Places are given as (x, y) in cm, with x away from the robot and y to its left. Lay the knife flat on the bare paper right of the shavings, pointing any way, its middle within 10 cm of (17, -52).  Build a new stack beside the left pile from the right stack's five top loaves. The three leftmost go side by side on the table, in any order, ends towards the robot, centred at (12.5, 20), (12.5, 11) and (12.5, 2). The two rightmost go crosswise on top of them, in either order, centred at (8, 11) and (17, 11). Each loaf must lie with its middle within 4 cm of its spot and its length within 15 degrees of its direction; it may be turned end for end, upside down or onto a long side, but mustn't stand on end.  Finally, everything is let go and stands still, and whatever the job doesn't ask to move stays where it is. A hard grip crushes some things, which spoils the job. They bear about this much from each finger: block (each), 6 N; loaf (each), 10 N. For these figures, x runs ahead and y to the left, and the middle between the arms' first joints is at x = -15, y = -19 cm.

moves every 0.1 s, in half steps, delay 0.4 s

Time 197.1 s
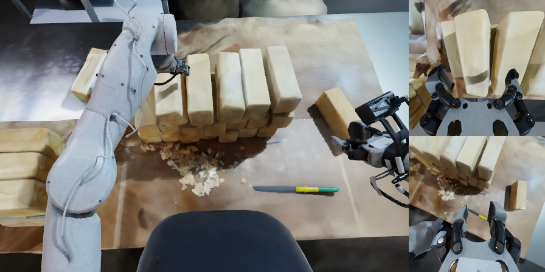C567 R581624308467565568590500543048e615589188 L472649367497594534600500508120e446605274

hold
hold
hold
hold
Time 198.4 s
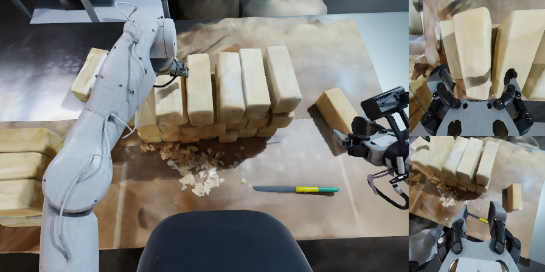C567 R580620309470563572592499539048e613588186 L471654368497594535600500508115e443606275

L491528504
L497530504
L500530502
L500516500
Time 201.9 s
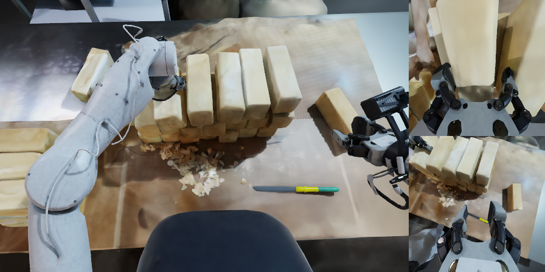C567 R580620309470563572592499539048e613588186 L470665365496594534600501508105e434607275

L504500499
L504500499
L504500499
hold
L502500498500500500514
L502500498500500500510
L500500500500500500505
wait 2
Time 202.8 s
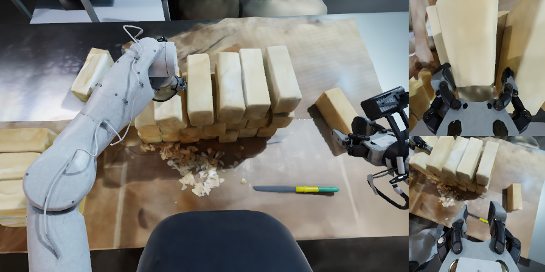C567 R580620309470563572592499539048e613588186 L471665364497594534600500508109e434607274

hold
L500504498492498501500
L503508494484496499500
L505510495482496499500
L505512495482496499500
L504508499490496498500
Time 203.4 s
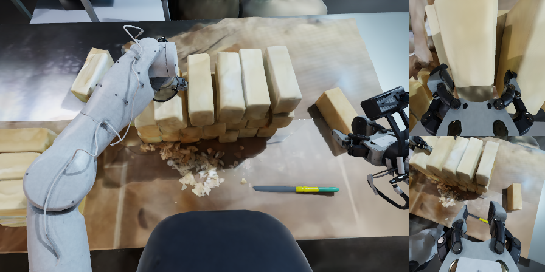C567 R580620309470563572592499539048e613588186 L471665364497595531600500508115e437608275

L502506500
hold
hold
hold
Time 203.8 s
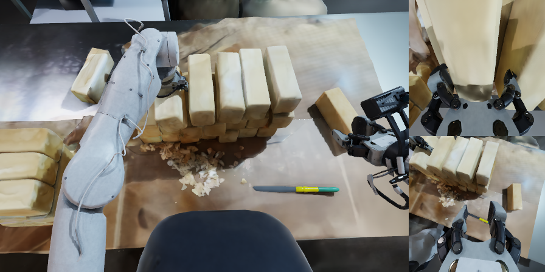C567 R580620309470563572592499539048e613588186 L472666363497598521599500510115e447612276

hold
L502500500500500500495
L502500500500500500495
L502502500500500500494
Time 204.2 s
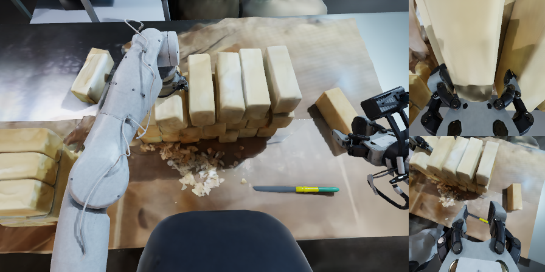C567 R580620309470563572592499539048e613588186 L471666363498598521599500511115e449613276

L500502500500502500494
L500502500500502500494
L500500500500500500494
L502500500500500500494
L502500500500500500495
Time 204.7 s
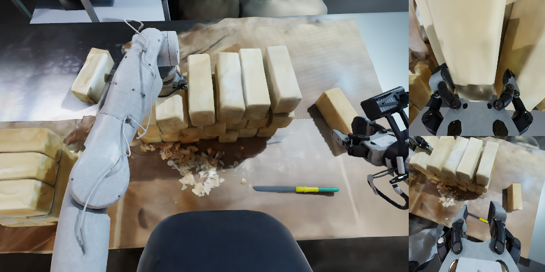C567 R580620309470563572592499539048e613588186 L472666363498598521599500510109e449613276

L500500500500500500507
L500502498
hold
hold
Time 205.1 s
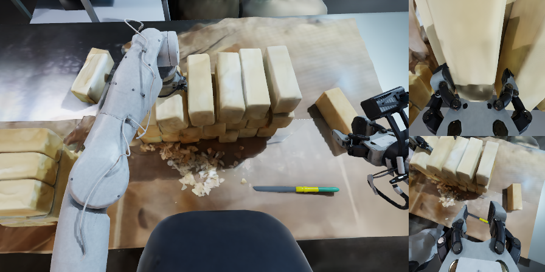C567 R580620309470563572592499539048e613588186 L472666363498598521599500510106e449613276

hold
hold
L500496500
L500492500
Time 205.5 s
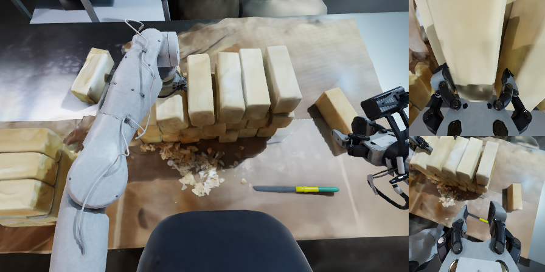C567 R580620309470563572592499539048e613588186 L472666363498598521599500510106e448612276

L501484496
L501476494
L500468490
L498464489
L497472493
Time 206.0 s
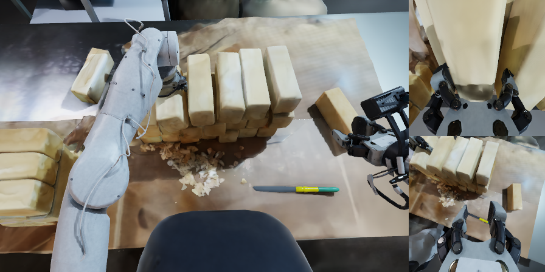C567 R580620309470563572592499539048e613588186 L472666363498598520599500510106e448612276

L496482499
L495490503
L495490505
L495490505
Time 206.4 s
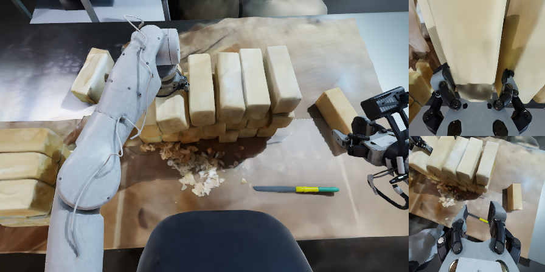C567 R580620309470563572592499539048e613588186 L473662360498598520600500510106e446609275

L497490504
L497492504
L498494502
hold
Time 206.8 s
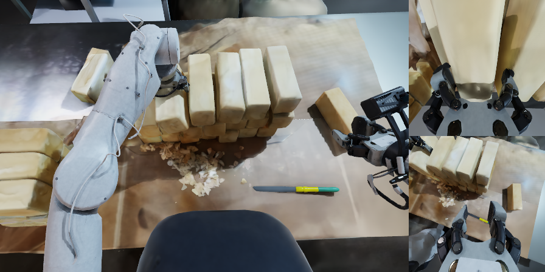C567 R580620309470563572592499539048e613588186 L472662360498598520600500510106e445608275

L498502500500500500506
L498504500
L500502500500500500506
L500500500
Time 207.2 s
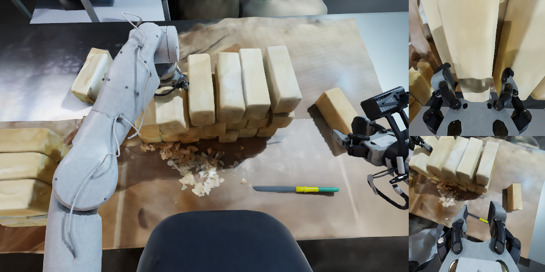C567 R580620309470563572592499539048e613588186 L472660360498598521599500510104e445608275

L500500500500500500506
hold
L500500500500500500506
hold
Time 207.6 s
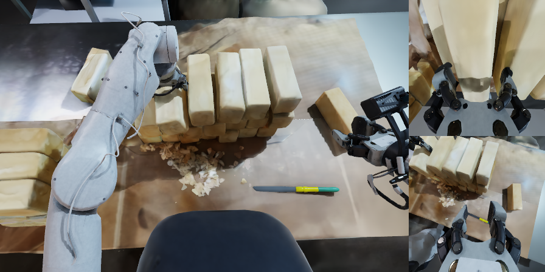C567 R580620309470563572592499539048e613588186 L472660360498598521599500510100e445608275

L500500500500500500506
hold
L500500500500500500506
hold
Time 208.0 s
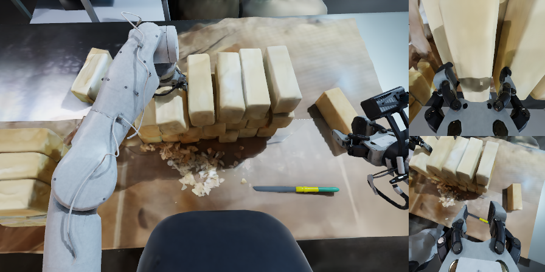C567 R580620309470563572592499539048e613588186 L472660360498598521599500510096e445608275

hold
L500500500500500500523
L500500500500500500523
L500500500500500500514
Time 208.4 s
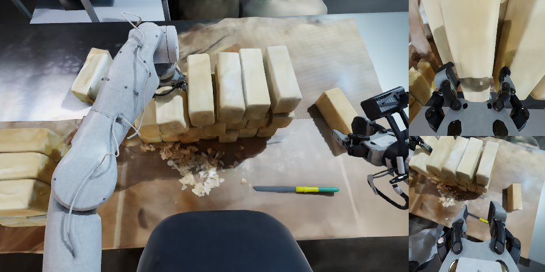C567 R580620309470563572592499539048e613588186 L472660360498598521599500510094e445608275

hold
hold
hold
hold
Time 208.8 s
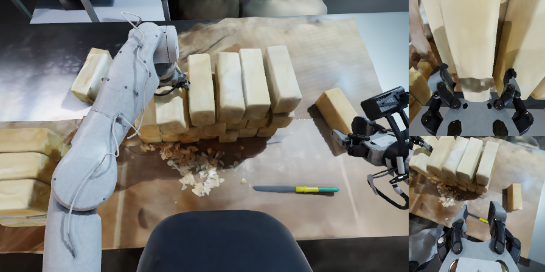C567 R580620309470563572592499539048e613588186 L472660360498598521599500510115e445608275

L500476502
L500454502
L499446514508500501500
L485446528515500507500
L493470515508500501500
L497490504
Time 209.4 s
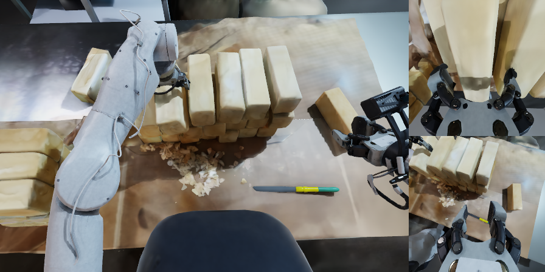C567 R580620309470563572592499539048e613588186 L474656360500598520600498509115e447607275

hold
hold
hold
hold
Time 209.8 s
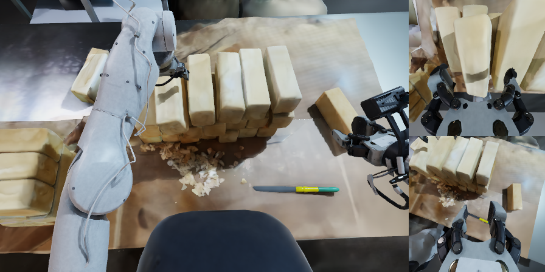C567 R580620309470563572592499539048e613588186 L472650363498597526600500509115e452606274

hold
L499514492496500501500
L499530484494500501500
L498540479494498501500e456482498
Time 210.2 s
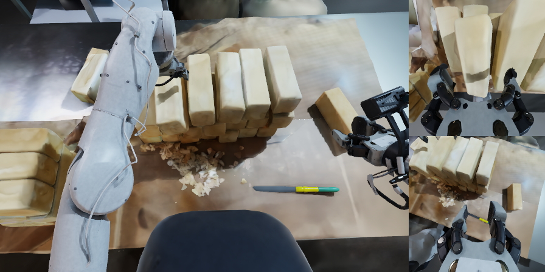C567 R580620309470563572592499539048e613588186 L472650363498597526600500509115e451605274

L498540479494500499500
L499538486
L497538493496500499500
L500534500e502508502
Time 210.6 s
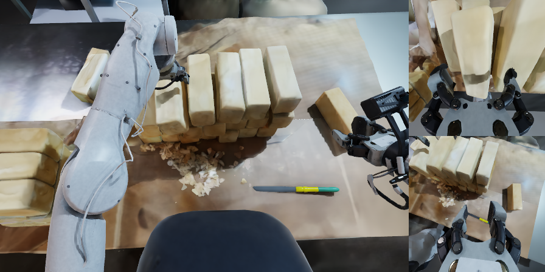C567 R580620309470563572592499539048e613588186 L471655361497597523599500510115e448604274

L500534502
L498532502
L500530500
L498520502
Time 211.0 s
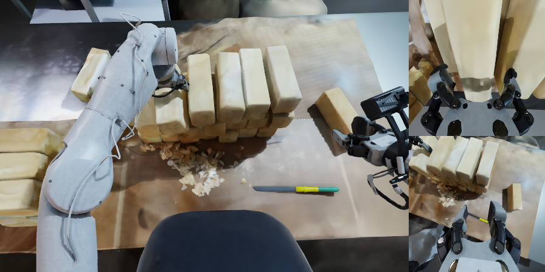C567 R580620309470563572592499539048e613588186 L472661359499598521599499510115e443604274

L498510500
L498504500
hold
hold
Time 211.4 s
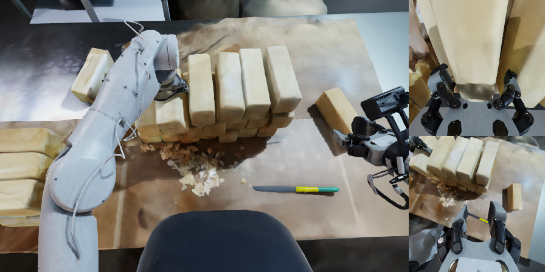C567 R580620309470563572592499539048e613588186 L471666360498598521600500510115e443605274

L500502500500500500495
L500502500500500500495
L498502500500500500494
L498502500500498500494
L498500500500498500494
L500500500500500500494
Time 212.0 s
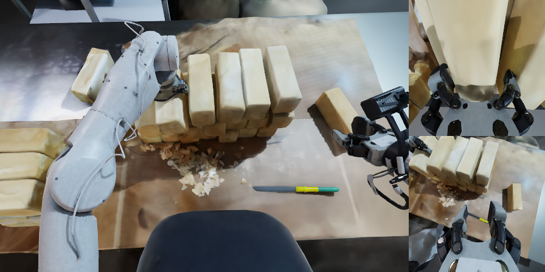C567 R580620309470563572592499539048e613588186 L472666360498598520600500510111e443605274

L500500500500500500494
L500500500500500500495
L500500500500500500495
L500500500500500500507
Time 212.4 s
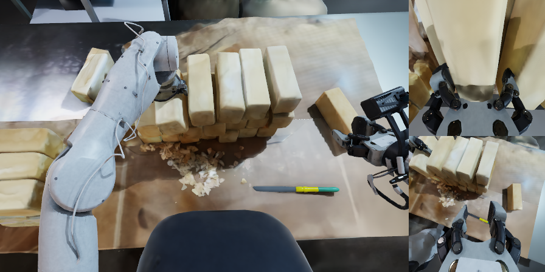C567 R580620309470563572592499539048e613588186 L471666359498598520599500510107e443605274

hold
hold
hold
L500502500500500500514
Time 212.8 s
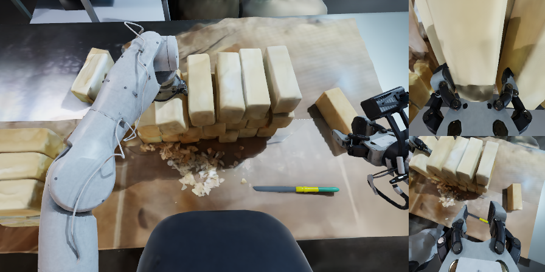C567 R580620309470563572592499539048e613588186 L471666360498598520599500510106e443605274

L500502500500500500506
L500504500
L502504500
hold
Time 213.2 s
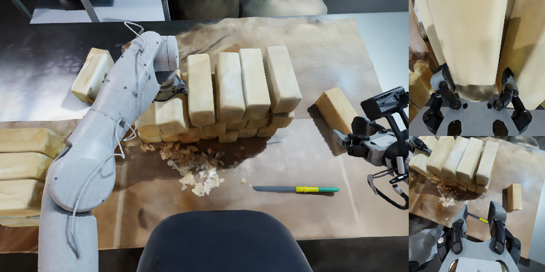C567 R580620309470563572592499539048e613588186 L471667360498598521599500510110e443605274

hold
hold
hold
L500502500500500500495
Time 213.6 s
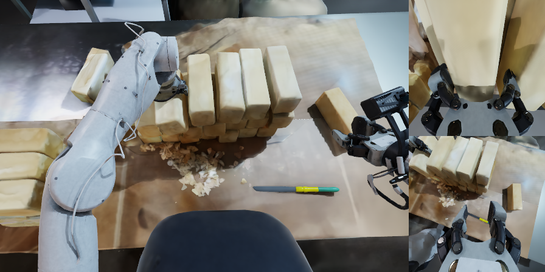C567 R580620309470563572592499539048e613588186 L471667360498598521599500510113e443605274

L500502500500500500495
L500502500500500500494
L500500500500500500494
L500500500500500500494
L500500500500500500494
L500500500500500500507
hold
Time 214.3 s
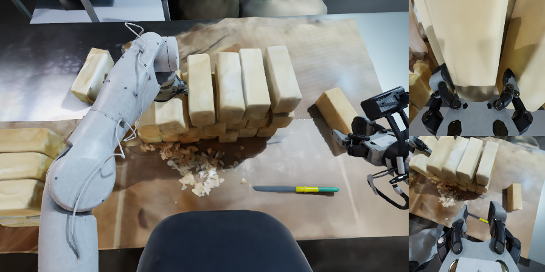C567 R580620309470563572592499539048e613588186 L471667360498598521599500510109e443605274

hold
hold
hold
hold
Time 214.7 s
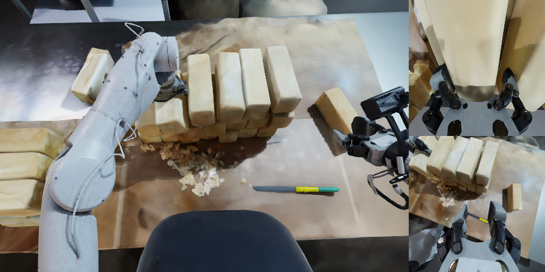C567 R580620309470563572592499539048e613588186 L471667360498598521599500510108e443605274

hold
L500498500
L500496500
L500494500
L500490500
L500486500
L500488500
L500490502
L500490502
L500492502
L500492502
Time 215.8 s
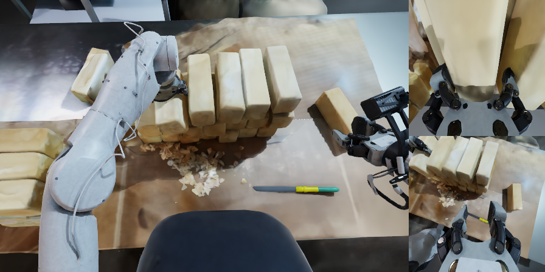C567 R580620309470563572592499539048e613588186 L471667359498598520599500510108e443605274

L500492502
L500492502
L500494502
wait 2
L500500500500500500506
hold
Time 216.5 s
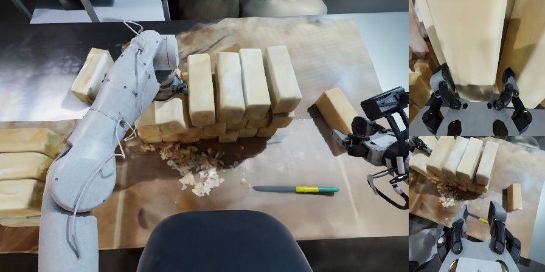C567 R580620309470563572592499539048e613588186 L471665360498598520599500510108e443605274

L500498500
L500494500
L500490498
L501484496
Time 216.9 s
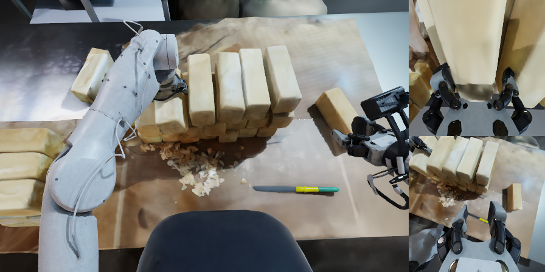C567 R580620309470563572592499539048e613588186 L471665360498598521599500510106e443605274

L501480492
L500478490
L501486492
L503494496
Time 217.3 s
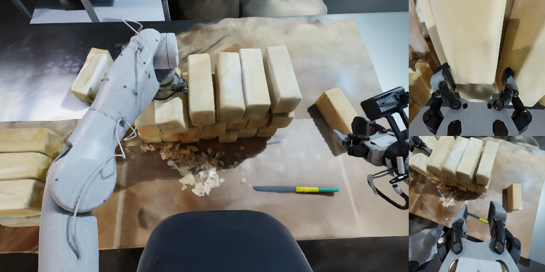C567 R580620309470563572592499539048e613588186 L471664359498598520600500510106e443604274

hold
hold
L502502498500500500506
hold
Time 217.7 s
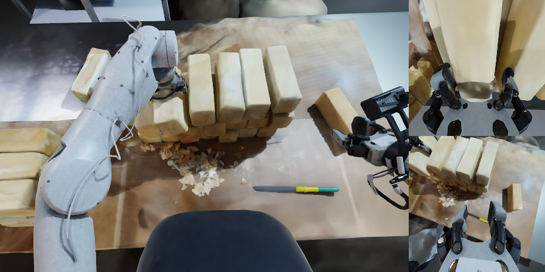C567 R580620309470563572592499539048e613588186 L471661358497598521599501510106e442602273

hold
L500500500500500500506
hold
hold
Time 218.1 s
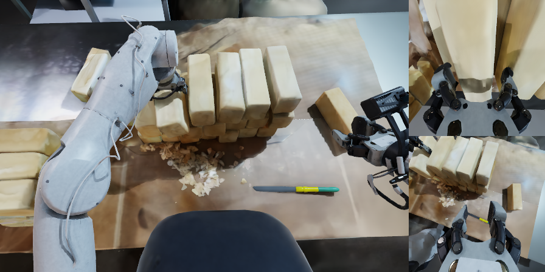C567 R580620309470563572592499539048e613588186 L471661358497598521599501510102e442602273

L500500500500500500506
hold
hold
L500500500500500500506
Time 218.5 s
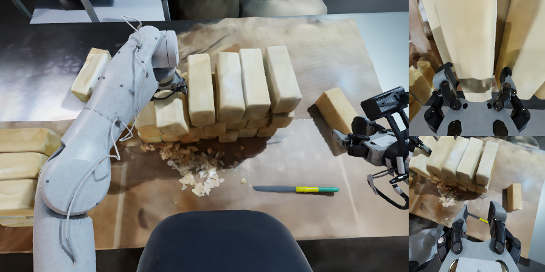C567 R580620309470563572592499539048e613588186 L472661358497598521599501510098e442602273

hold
hold
hold
hold
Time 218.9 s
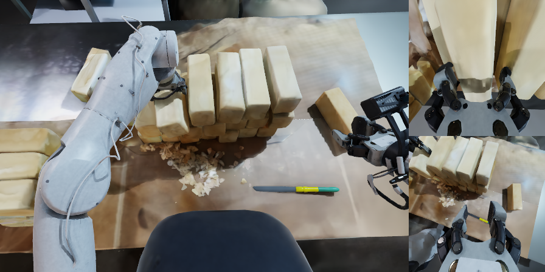C567 R580620309470563572592499539048e613588186 L472661358497598521599501510096e442602273

hold
hold
L500500500500500500518
L500500500500500500518
L500500500500500500512
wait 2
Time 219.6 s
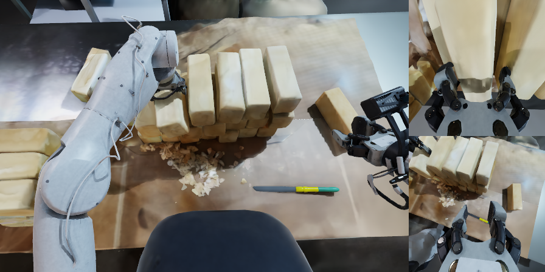C567 R580620309470563572592499539048e613588186 L472661358497598521599501510101e442602273

hold
hold
L500508500
L500518502
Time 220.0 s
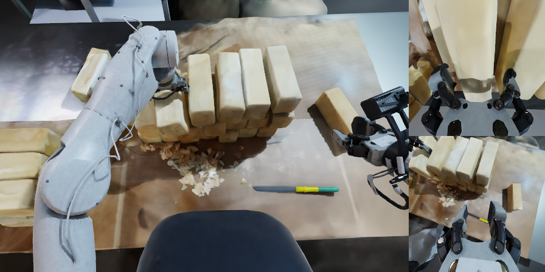C567 R580620309470563572592499539048e613588186 L472661358497598521599501510112e442602273

L500524500
L500526498
L502522498
L502520498
L500512498
L500508498
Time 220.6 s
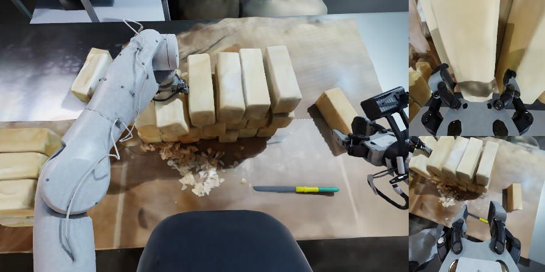C567 R580620309470563572592499539048e613588186 L471665358497598521599501510112e441603273

L500504498
L500504498
hold
hold
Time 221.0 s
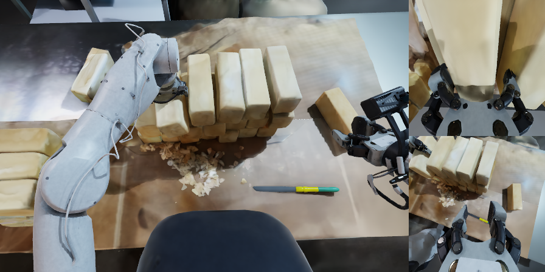C567 R580620309470563572592499539048e613588186 L471666358497598521599501510113e441603274

hold
L500502498498500498495
L500502500498500498495
L502500500500500500494
L502500500500500500494
L502500500500500500494
L500500500500500500494
L500502500500500500507
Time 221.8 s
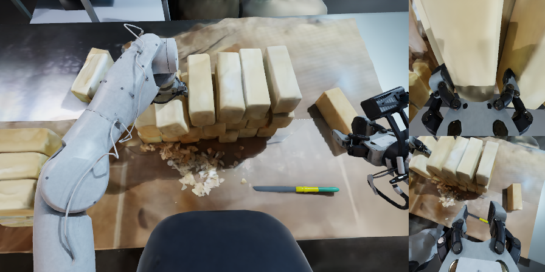C567 R580620309470563572592499539048e613588186 L471667358498598520599500510110e440604274

hold
hold
hold
hold
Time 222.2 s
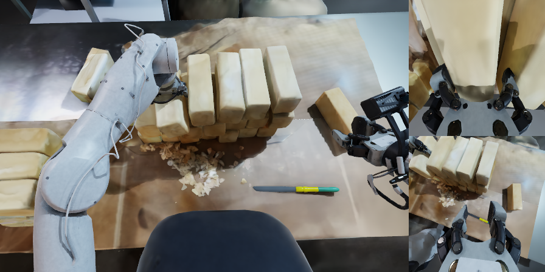C567 R580620309470563572592499539048e613588186 L471667358498598521599500510107e441604274

hold
L500500500
L500498500500496500500
L500498500
L500496498500494500500
L498496498
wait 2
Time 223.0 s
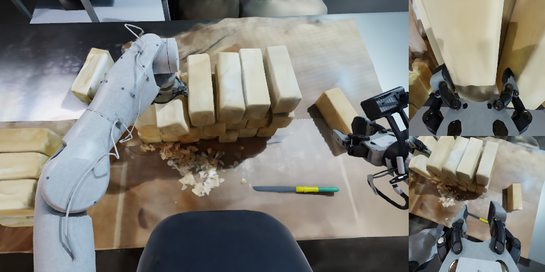C567 R580620309470563572592499539048e613588186 L472667358498598521599500512107e441604274

hold
hold
hold
L500496500
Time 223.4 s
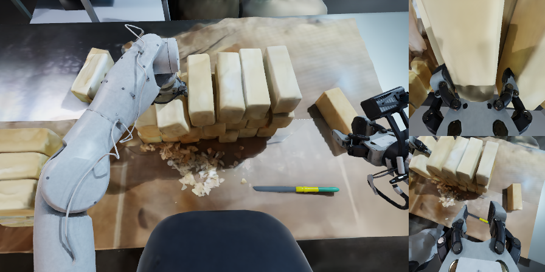C567 R580620309470563572592499539048e613588186 L471667358497598520599500514107e441604274

L500494500
L500492502
L500490502
L499488504
L499490504
L499492504
L499494504
L501494504
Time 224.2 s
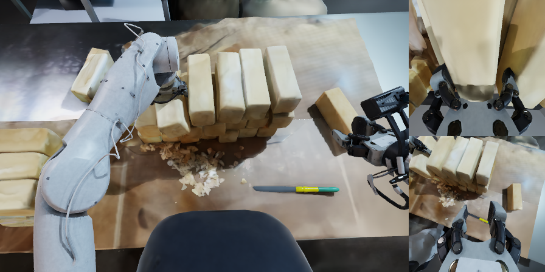C567 R580620309470563572592499539048e613588186 L471666357497598520599500514107e441603274

L499494504
L499496504
hold
hold
hold
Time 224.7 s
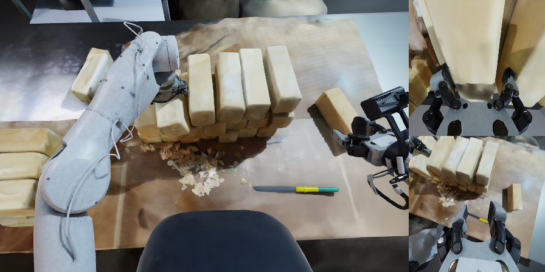C567 R580620309470563572592499539048e613588186 L472665358497598520599500514107e441603274

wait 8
L500500498500502500507
hold
hold
hold
hold
hold
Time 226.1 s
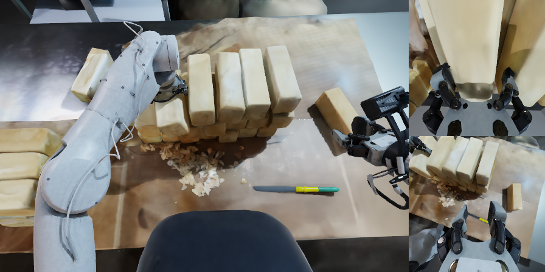C567 R580620309470563572592499539048e613588186 L471665358497598521599500513106e441603274

hold
hold
hold
L500500500500500500506
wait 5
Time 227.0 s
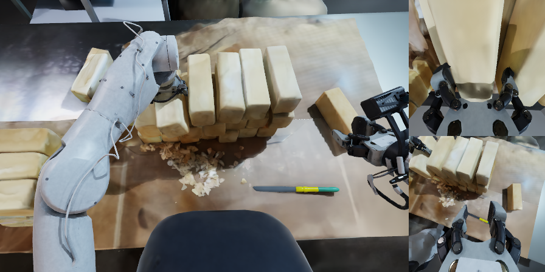C567 R580620309470563572592499539048e613588186 L471665358497598521599500513105e441603273

L500498500
L500496500
L500494500
L500496500
L502496502
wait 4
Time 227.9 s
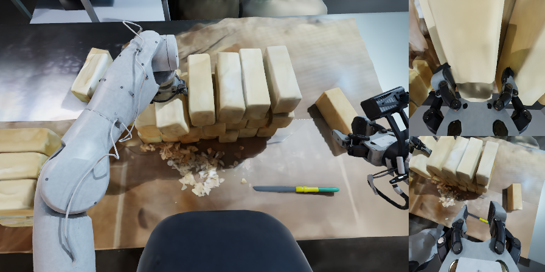C567 R580620309470563572592499539048e613588186 L472664358497598520599500513105e441603273

L498498500500500500506
hold
L500496500
L500494500
L500490502
